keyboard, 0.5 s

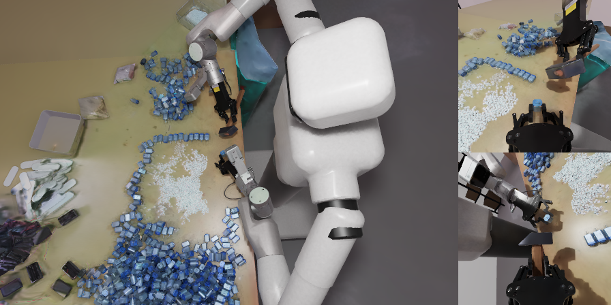R 4 978 445, 36 54 -76, -73 67 14, 24. L -17 1030 319, -45 51 73, 85 -2 53, 19. Camera 1080, 0 95 31, 100 0 0

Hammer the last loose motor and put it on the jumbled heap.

R> a44 f30 w62 i7 q13 j30 x16 L> a102 r23 w85 k10 e5 l6 x14
